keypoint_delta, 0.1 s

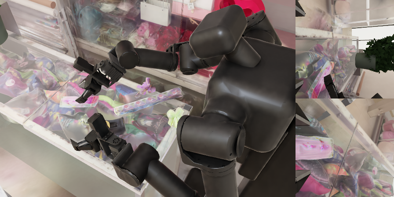R -304 854 788, -74 67 0, 0 -1 100, 82. L -251 814 571, -76 26 59, 62 0 79, 107. Camera 914, 0 75 67, 100 0 0

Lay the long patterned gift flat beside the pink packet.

R518474502500499503500499494
